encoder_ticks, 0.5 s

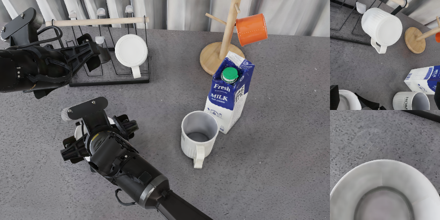R joints 51 138 -126 -16 45 29, 433 153 70, 58 35 -74, 49 -87 -3, 88. L joints -11 103 -110 -17 58 -25, 469 147 257, 62 -38 -69, 9 -84 54, 98. Camera 112 -10 683, 53 1 -85, 3 -100 0
2624,3615,611,1862,2562,2381,88,1917,3219,795,1852,2714,1769,98

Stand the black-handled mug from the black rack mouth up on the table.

2630,3593,677,1790,2498,2435,52,1854,3340,672,2052,2652,1825,100
